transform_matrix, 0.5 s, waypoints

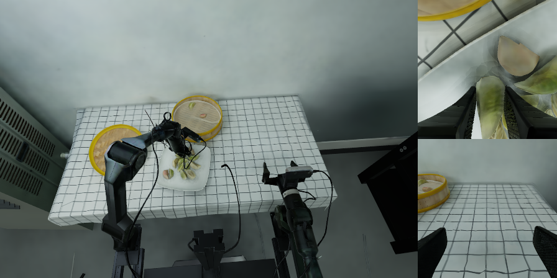R 179 -295 158, 96 -2 -27, -2 -100 2, 99. L 341 98 21, 4 -4 -100, -68 -74 0, 29. Camera -176 -9 916, 55 -3 -83, -8 -100 -2
right matrix: 0.270 -0.021 0.963 0.179 0.009 -1.000 -0.024 -0.295 0.963 0.015 -0.270 0.158; gripper: 0.099
left matrix: 0.735 -0.677 0.041 0.341 -0.675 -0.736 -0.044 0.098 0.060 0.005 -0.998 0.021; gripper: 0.029

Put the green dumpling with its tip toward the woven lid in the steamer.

left matrix: 0.735 -0.677 0.033 0.346 -0.676 -0.736 -0.036 0.097 0.048 0.004 -0.999 0.084; gripper: 0.024
